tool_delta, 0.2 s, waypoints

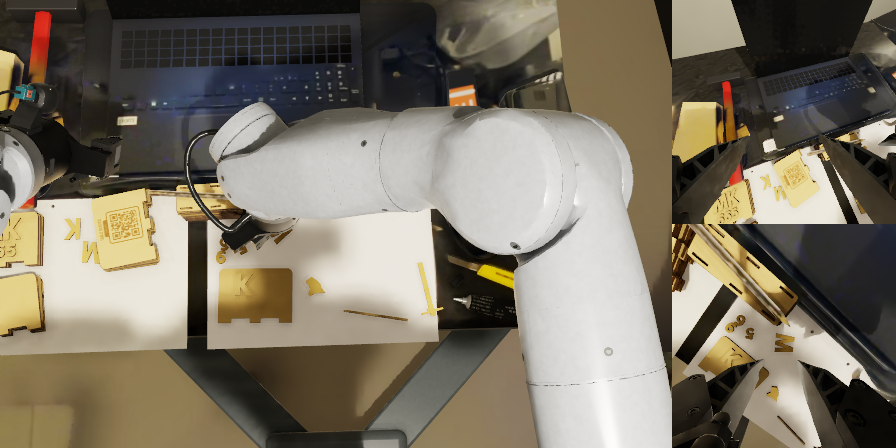R -73 1035 263, -1 100 0, 75 1 66, 37. L -291 908 337, 16 83 53, 96 -2 -27, 83. Camera 1092, 0 97 25, 100 0 0

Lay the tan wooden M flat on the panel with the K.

R499502512499500506501
